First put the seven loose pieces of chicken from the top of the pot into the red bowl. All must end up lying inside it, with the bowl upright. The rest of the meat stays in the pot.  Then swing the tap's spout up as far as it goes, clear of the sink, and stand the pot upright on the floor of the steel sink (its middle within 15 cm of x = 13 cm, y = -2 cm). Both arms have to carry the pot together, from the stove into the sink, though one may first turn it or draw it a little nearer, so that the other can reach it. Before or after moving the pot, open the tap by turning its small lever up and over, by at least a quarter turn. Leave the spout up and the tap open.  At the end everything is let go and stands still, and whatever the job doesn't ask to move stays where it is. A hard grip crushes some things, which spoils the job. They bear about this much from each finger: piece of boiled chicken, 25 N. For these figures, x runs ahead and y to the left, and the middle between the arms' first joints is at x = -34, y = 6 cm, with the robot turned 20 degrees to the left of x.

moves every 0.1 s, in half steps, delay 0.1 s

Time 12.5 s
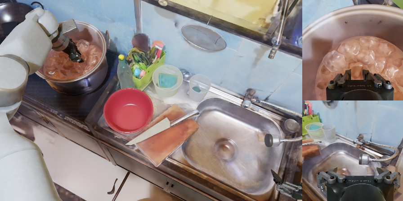C564 R605708290487559580599501515102e580667145 L421729407517595526543516411028e413618306

L502472496500500500490
L504440496500500500490
L524416481500502500490
L540412463500502500495
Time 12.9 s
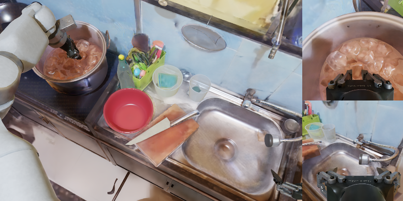C564 R605708290487559580599501515102e580667145 L421721406517595526543516411024e410613304

L559416447500504500495
L566420441498506498495
L570424436498508498505
L566426439498506500500e482436462
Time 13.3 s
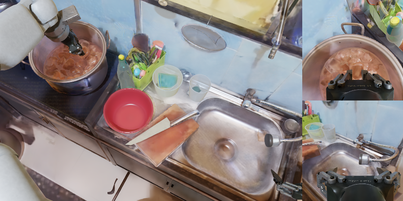C564 R605708290487559580599501515102e580667145 L430704397517595526542516411024e403599296

L562446441498508500500e493444471
L557462446496510502500
L551474446494510503500
L553482446496512502500
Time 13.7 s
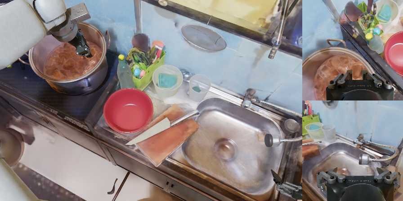C564 R605708290487559580599501515102e580667145 L441693386517596523538515409023e400589290

L555492446496514502500
L554502442494516503500e520462496
L551514446494516505500e528460503
L549524449495516507500
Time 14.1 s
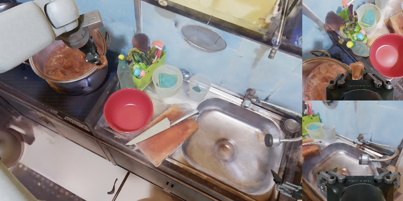C564 R605708290487559580599501515102e580667145 L451692376517597519529513405023e401584289

L549532447492516505500
L545542453494514503500
L540552460496512502500e530488519
L538558460494510503500e539488522
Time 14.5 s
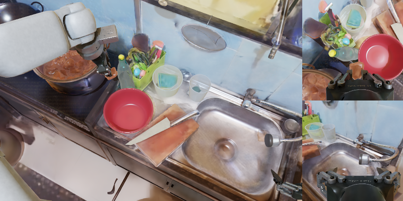C564 R605708290487559580599501515102e580667145 L461700366516598513519510402023e406582292

L528562465496510502500
L523568471498508502500
L521572470496506502500e531512529
L524568475496504500500e535512530
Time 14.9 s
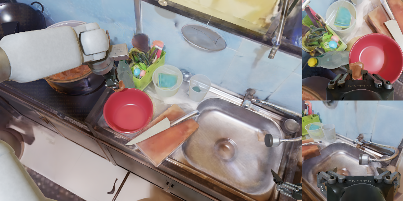C564 R605708290487559580599501515102e580667145 L466711361515598511514509401023e411583296

L516570482498504500500
L512576481
L509544489
L511542491498502500500e528510519
